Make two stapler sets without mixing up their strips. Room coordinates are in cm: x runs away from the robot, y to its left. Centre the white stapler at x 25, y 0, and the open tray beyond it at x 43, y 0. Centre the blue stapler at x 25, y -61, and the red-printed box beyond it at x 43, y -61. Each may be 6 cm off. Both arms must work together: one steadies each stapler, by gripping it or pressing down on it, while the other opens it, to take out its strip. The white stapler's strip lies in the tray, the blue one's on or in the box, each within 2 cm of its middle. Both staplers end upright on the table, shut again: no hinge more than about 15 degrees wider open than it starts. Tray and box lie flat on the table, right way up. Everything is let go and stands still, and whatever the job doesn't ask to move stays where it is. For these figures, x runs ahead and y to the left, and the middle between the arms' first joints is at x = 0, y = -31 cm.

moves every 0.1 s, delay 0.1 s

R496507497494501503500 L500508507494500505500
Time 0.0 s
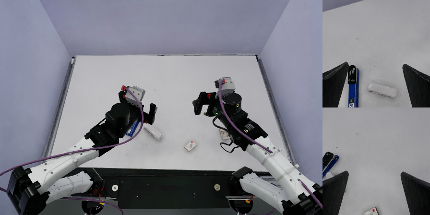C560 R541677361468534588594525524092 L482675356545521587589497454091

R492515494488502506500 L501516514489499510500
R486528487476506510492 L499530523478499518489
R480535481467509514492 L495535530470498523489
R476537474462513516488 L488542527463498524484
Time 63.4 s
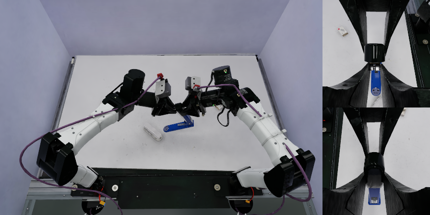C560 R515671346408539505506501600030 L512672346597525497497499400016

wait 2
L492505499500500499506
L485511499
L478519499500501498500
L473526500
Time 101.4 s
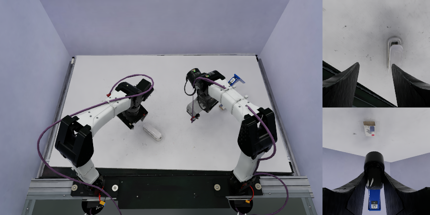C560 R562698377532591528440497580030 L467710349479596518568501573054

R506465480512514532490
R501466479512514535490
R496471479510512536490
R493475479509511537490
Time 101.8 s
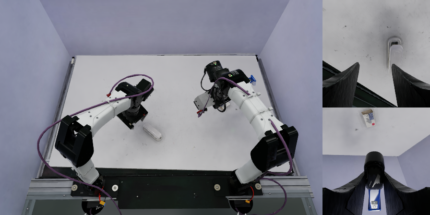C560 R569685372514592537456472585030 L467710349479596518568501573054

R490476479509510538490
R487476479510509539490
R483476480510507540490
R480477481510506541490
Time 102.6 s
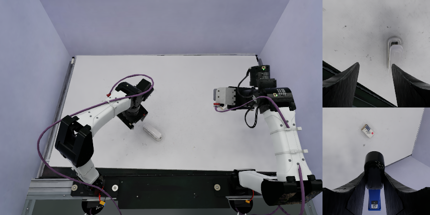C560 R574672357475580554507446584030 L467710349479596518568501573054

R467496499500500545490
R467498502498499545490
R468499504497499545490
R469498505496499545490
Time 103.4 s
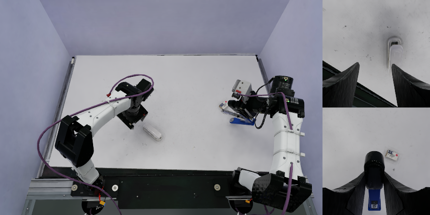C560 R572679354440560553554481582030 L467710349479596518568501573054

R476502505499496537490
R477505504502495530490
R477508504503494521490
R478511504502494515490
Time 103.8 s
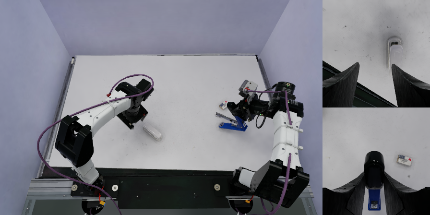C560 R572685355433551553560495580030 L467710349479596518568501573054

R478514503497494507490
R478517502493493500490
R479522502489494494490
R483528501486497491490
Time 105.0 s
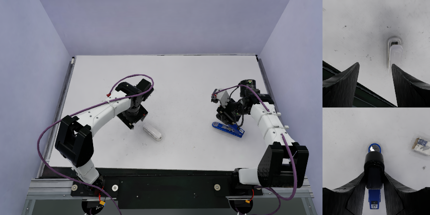C560 R568710356459586531554496584030 L467710349479596518568501573054

R491528499489501492490
R491526498490501494490
R491524498491501495490
R491523497491501496490
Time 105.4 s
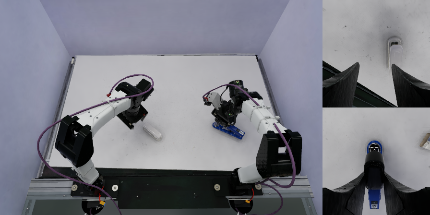C560 R568718356472593523554496584030 L467710349479596518568501573054

R490521497492501497490
R490521497492501497490
R489520497492501498490
R489520496492501498490
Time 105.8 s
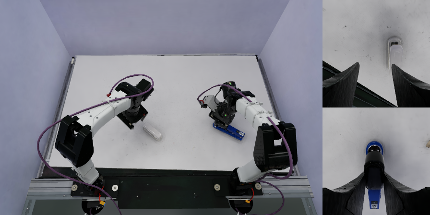C560 R569724356481597517554495584030 L467710349479596518568501573054

R488515496493501501490
R488511496495501503490
R488509496495501505490
R488508496496500505490
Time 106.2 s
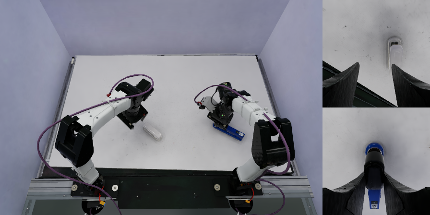C560 R569726356486598515554495584030 L467710349479596518568501573054

R488508496496500505490
R488508496496500505490
R488508496496500505490
R488508496496500505490
R488508496496500505490
R488508496496500505490
R490506496496500505490
R490503496497500505490
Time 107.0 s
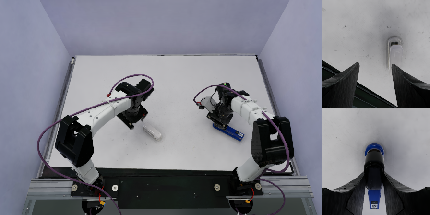C560 R568727356487598514555496584030 L467710349479596518568501573054

R491502496498499505490
R491501496498499505490
R491501496498499505490
R491501496498499505490
R491501496498499505490
R491501496498499505490
R491501496498499505490
R492501496498499504490
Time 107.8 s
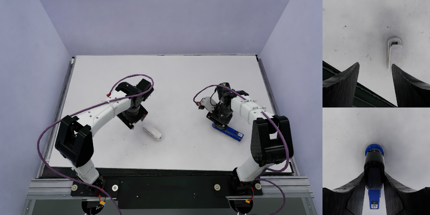C560 R568728356486598513555496583030 L467710349479596518568501573054

R493501496498499503490
R496501496
R498501497
R499501497
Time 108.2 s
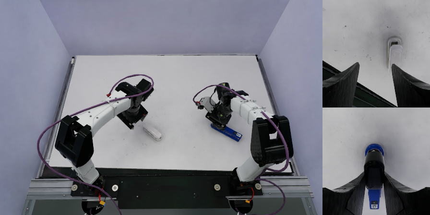C560 R566728356484598513555498584030 L467710349479596518568501573054

R499501497
R499501497
R499501497
R499501497
R499501497
R499501497
R499501498
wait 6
R500501499499500501526 L512502502
R500501499499500501526 L523504503
R500492499499500501524 L541508503
R502481500 L553513503
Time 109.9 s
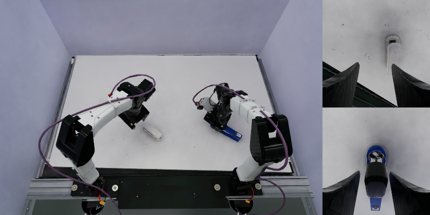C560 R565729355482598510554501584053 L470710350480596519569500572054

R504466502503500499500 L545515501
R504456505505500498500 L531515499499497501500
R505449505505500498500 L513509500499496501500
R505446503505501498500 L505504502500496501500
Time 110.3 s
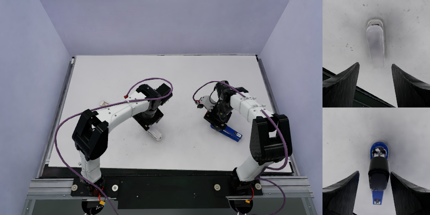C560 R565724355481598508554504584055 L484714349480596519571501570054

R507451500504501498500 L503501503500497500500
R507458498503501498500 L502501502
R508470496503501498500 L501502502
R508478497503501498500 L501502502
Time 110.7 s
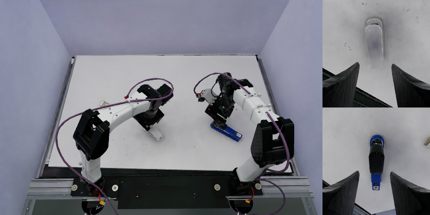C560 R564713356481598509554503584055 L484715349480596519570500571054

R507487499504501498500 L501502502
R507492501505501498500 L502502502
R507493503506501498500 L502502501
R507493503506501498500 L502502501
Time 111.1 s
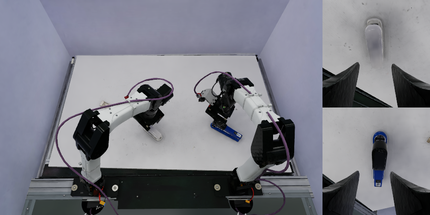C560 R565712355481598507554505584055 L484715349480596519570500571054

R507493502505501498500 L501502502
R507493502505501498500 L501502502
R507493502506501498500 L501502502
R507493502505501498500 L502502501
R507493502505501498500 L502502501
R507492503506501498500 L501501501
R507492503506501498500 L501501502
R507492503506501498500 L501501502
R507492503506501498500 L502501501
R507492503506501498500 L501502501
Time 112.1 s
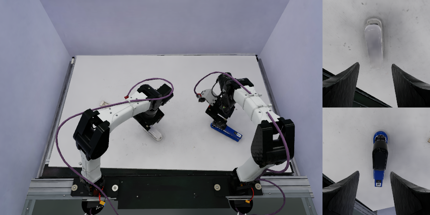C560 R565712354481598507554505584055 L485715350481596519570500572054

R507493503505501498500 L501502501
R506495503504501498500 L501502501
R506499503 L501502501
R506501502 L501502501
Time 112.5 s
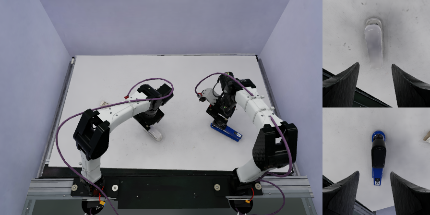C560 R565710355481598511554501584055 L485715350481596519570500572054

R505501502 L501502501
R505501501
R505501501
R505501501
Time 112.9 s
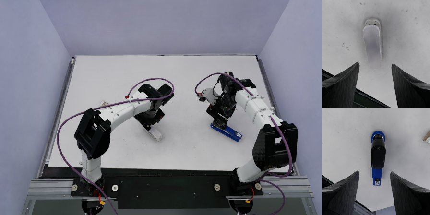C560 R565710355481598511554501584055 L485715350480596518569501572054

R505501501
R505501502
R505501502
R504501501
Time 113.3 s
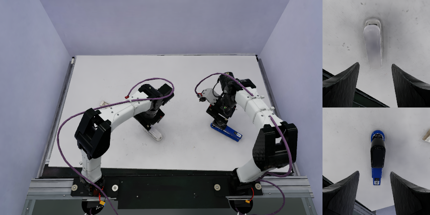C560 R565710355482598511554500584055 L485715350480596518569501572054

R502501501
R502501501
hold
R502500501
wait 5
L497506501500497500500
L494513501500494500500
L493521501500493500500
L491529501500493500500
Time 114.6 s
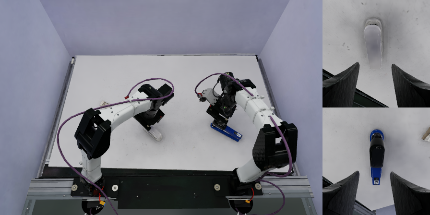C560 R566710355483598511554500584055 L485716350479596517568501574054

L493530503501494500492
L496528505501496499492
L499523505502497499494
L499519505
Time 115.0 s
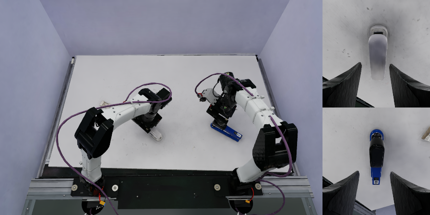C560 R566710355483598511554500584055 L483723349478596516564502576047

L499514503
L498510503
L497508502
L496508501
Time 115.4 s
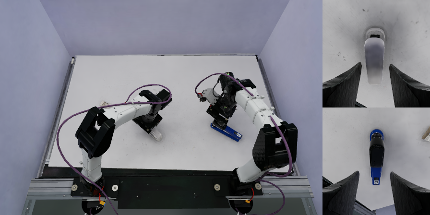C560 R566710355483598511554500584055 L483725350479596517564501577047

L496508500
L496508500
L496508500500499501460
L496508500500499501460
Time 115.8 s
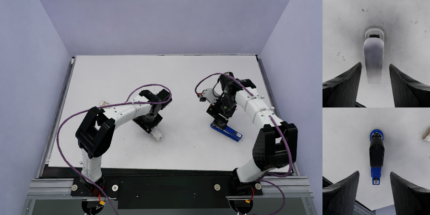C560 R566710355483598511554500584055 L484725350479596517564500577040

L496508500500499501466
L496508500500499501474
L496508500500499501473
L496508500500499501473
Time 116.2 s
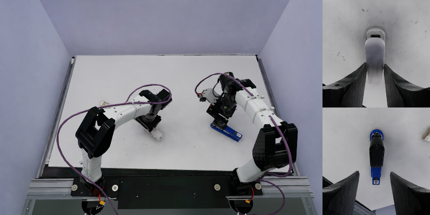C560 R566710355483598511554500584055 L483725350479596517564500577028

L495508499
L495508499
L495507499
L495507499
L495507499
L495507499
L495507499
L495507499
L495507499
L495507499
L495507499
L495507499
L495507499
L495507499499499502514
L495507499499499502513
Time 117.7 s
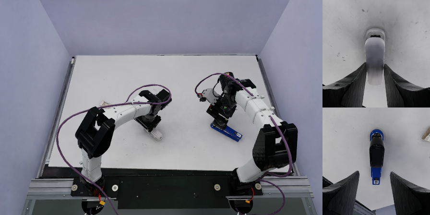C560 R566710355483598511554500584055 L483725350479596517564500577028

L495507499499500502513
L495505497
L495504497
L497500500
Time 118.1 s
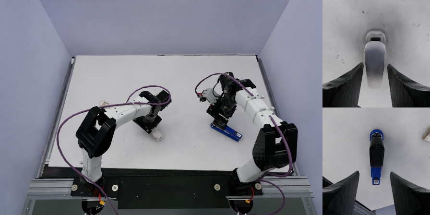C560 R566710355483598511554500584055 L483727350479596517563501578040

L498498501
L498499501
L498500501
L498500501
L498500501
L498499501
L498497501
L498497501500500500460
L499497501500500500460
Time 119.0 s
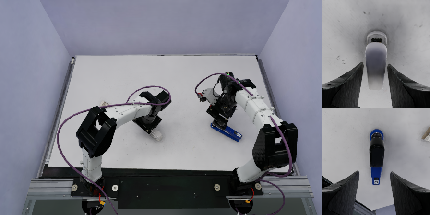C560 R566710355483598511554500584055 L483727350478596516563501578034

L499497501500500500474
L498497501500500500473
L499497501500500500473
L498497501
L498497501
L499497501
L499497501
L499497500
L499497501
L498497501
L499497501
L499497501
L498497500
L499497500
L499497501
L499497501
L499487501500501500490
L499476500
L499467500503508503490
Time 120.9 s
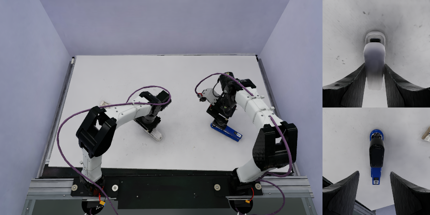C560 R566710355483598512554500584055 L483727350478596516563501578028

L500460500505514504490
L501462500508523506490
L501464498510529507490
L502465498512533507490
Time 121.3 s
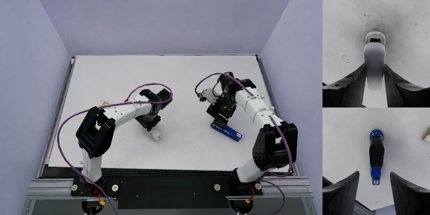C560 R566710355483598512554500584055 L482723350475595520570504571028

L502467499514535506490
L501471501516536505490
L502473502517537505490
L506473505518537503490
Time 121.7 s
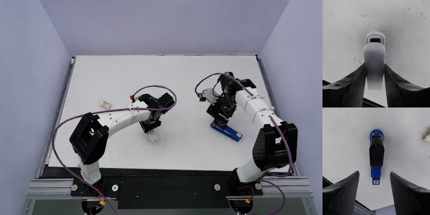C560 R566710355483598512554500584055 L481718347477591534588505547028

L509472508519537501490
L511472509520537499490
L512471509521537498490
L514470509521537496490
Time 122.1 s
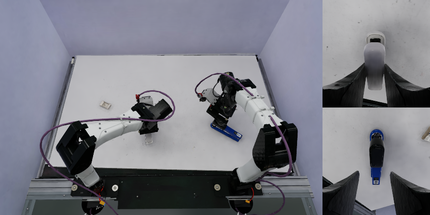C560 R566710355483598512554500584055 L480716346488586550599505516028

L516469510522537495490
R489498503502498505500 L518468511522537493490
R478496506505496510500 L521469509521538491490
R457490510510491520500 L524468508520539489490
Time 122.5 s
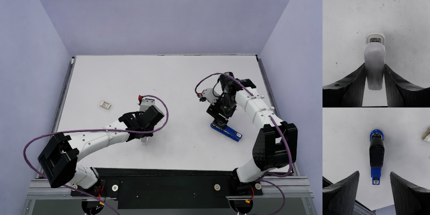C560 R565710355482598512554500584055 L479714345506578562599505485028

R439484513515487529500 L526467507519540487490
R422475510517481537500 L525465508519539486490
R412469504518477542500 L526464507519540484490
R410466495516474544500 L527463504519541483490
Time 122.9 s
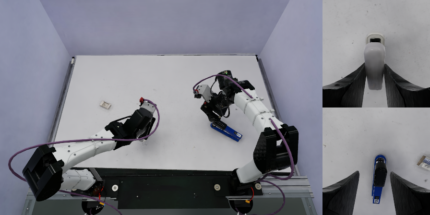C560 R548706359454587520544502590055 L479712345533570563588502452028

R410465489514471544500 L527462503519542482490
R415465479511469544505 L528460501519542480490
R419463473510467543505 L529459500519543479490
R432466468508469539505 L529458498519544478490
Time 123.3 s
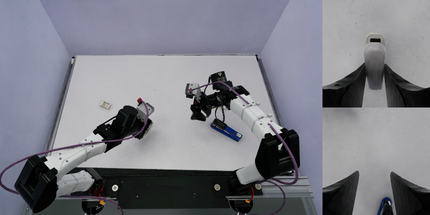C560 R528699357425565514522505597057 L479710345554563556572498431028

R442468467506471535500 L529456496518546477490
R448477471505477527500 L527455494518546476490
R449486474503482520500 L526458492517547476490
R456495479501488513500 L524460490516543477490
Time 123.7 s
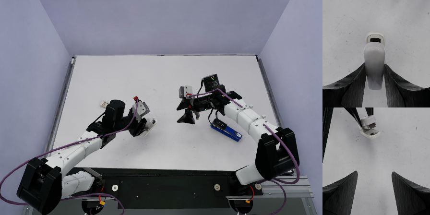C560 R512693351409541497497501600060 L481707346578550538548493412028

R464501485499493509500 L523459490516540478490
R479503491498497506500 L521456493516530481490
R489503494498498504500 L519455497516523484490
R495503494498498503500 L516460497515515487490
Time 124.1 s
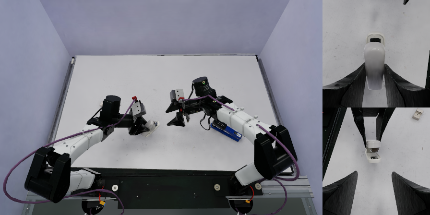C560 R502692348406533491491500600060 L483706344591539517523489403028

R497503493498498502500 L513465498513511490490
R497504492498498501500 L511469500511508492490
R497505492498498501500 L510471499510508492490
R498505492498498501500 L510471499510508493490
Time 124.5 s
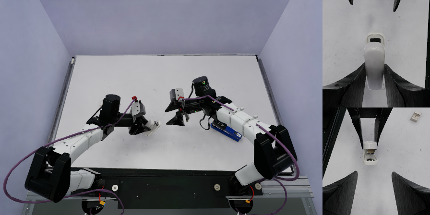C560 R501691348406533492491499600060 L484704343592536514519491402028

R498505492498498501500 L510471499510508493490
R498505491498498501500 L510471499510508492490
R498505491498498501500 L510471499510507492490
R498506491498498501500 L509471499510507492490
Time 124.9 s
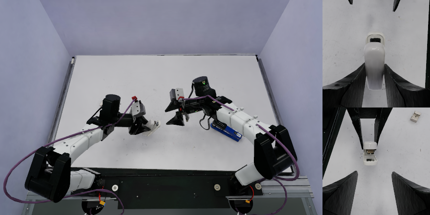C560 R501691348406532492491499600060 L484704343592536514519491402028

R498506491498498501500 L510471499510508493490
R498506491498498501500 L509471499510508493490
R498506491498497501500 L510471499510508493490
R498505491498497501500 L510471499510507493490
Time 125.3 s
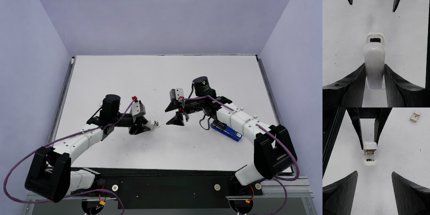C560 R501691348406532492491499600060 L484704343592536514519491402028

R498505491498497501500 L510471498510508492490
R498505491498497501500 L509471499510507492490
R498506491498497500500 L509471500510507493490
R498506491498497500500 L510471499510507493490
R500500500500500500500 L500500500500500500490
L500500500
hold
L503496498
L504491498502503497490
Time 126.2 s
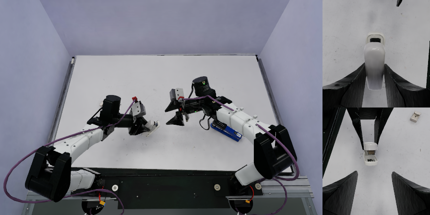C560 R501692348406532492491499600060 L483706344591538516521490403028

L508482498505506495490
L512468497510509491490
L514460497512511489490
L514461498512511489490
L513461498512510489490
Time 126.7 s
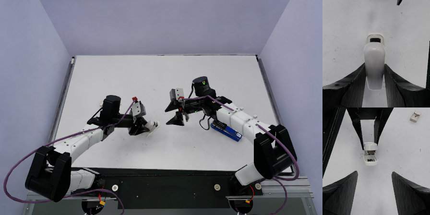C560 R501692348406532492491499600060 L483706343591538516521490403028

L513462500512509490490
L512463501512509491490
L512464501512509491490
L512464501512508491490
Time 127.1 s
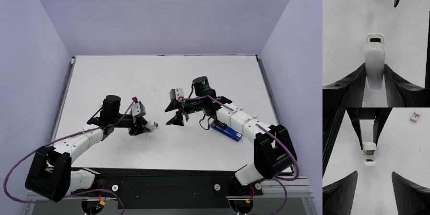C560 R501692348406532492491499600060 L484706343592537515520490402028

L512465500511508491490
L511466500511508491490
L511466500511508491490
L511466500512508491490
L511466500512508491490
L511466500511508491490
L511466500511508491490
L511466499511508491490
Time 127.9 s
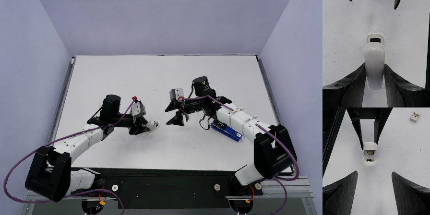C560 R501692348406532492491499600060 L484705343592537515520490402028

L511466499511508491490
L511466499511508491490
L511466500511508491490
L500500500500500500490
L500500500500500500490
L500502500
L501501498
